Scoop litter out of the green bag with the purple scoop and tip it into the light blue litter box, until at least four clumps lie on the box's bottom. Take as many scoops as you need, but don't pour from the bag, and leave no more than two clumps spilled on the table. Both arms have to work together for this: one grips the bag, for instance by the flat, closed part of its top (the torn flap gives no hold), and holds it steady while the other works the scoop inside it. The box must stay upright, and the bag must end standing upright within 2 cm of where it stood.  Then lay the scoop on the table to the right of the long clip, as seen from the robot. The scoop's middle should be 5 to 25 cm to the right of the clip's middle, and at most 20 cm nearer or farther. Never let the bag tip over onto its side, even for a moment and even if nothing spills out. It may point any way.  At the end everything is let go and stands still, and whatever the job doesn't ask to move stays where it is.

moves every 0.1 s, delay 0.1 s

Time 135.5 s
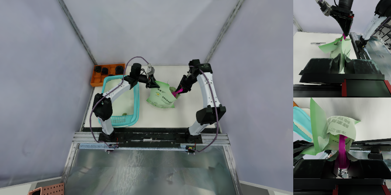C561 R550678357463592509581537454020 L518676369596518480483483403011

R495515489488502503490 L505502507505497501490
R495518488490500503490 L505502507505497501490
R494519487492499504490 L505502506504497501490
R493517487494498505490 L505502507504497501490
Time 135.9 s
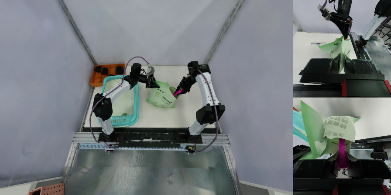C561 R549682357462592504578534448020 L518676369596518480483483403011

R493511489497496507490 L505502507504497501490
R494509491499495507490 L505502506505497501490
R497508492496500506490 L505502507505497501490
R498507491493505506490 L505502507505497501490
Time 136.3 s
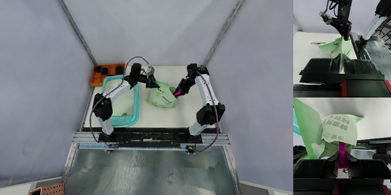C561 R547685356456590504576539449020 L518676369596518480483483403011

R501506491488514506490 L505502506505497501490
R501506490484522506490 L505502506504497501490
R501505489482524506490 L505502506504497501490
R501505489482524506490 L505502506504497501490
